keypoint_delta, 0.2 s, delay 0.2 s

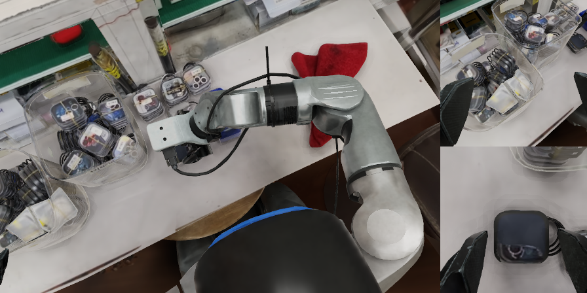R -79 673 130, -46 87 -18, -33 2 94, 59. L -321 464 -48, 15 59 79, 99 -2 -17, 82. Camera 719, 0 98 19, 100 0 0

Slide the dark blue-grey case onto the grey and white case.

R501513502502501502501501492 L500500500
